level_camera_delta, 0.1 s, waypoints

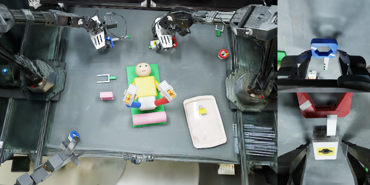R 94 894 502, -19 98 -4, 21 0 -98, 49. L -133 860 495, 44 89 12, -28 2 96, 54. Camera 909, 1 96 28, 100 -1 0

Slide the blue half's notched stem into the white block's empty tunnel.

R505505498497500505501 L546507481501508501459
